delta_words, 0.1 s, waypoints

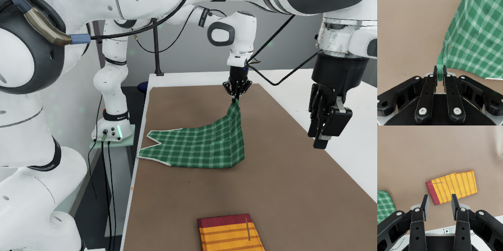R 254 255 402, 0 100 0, -19 0 -98, 40. L 203 415 964, -2 100 2, -94 -1 -35, 12. Camera 595, 0 49 87, 100 0 0

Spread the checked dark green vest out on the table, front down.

R right 0 tipaway 0 open 1 L right 38 down 32 away 13 ccw 3 tipright 1 close 12
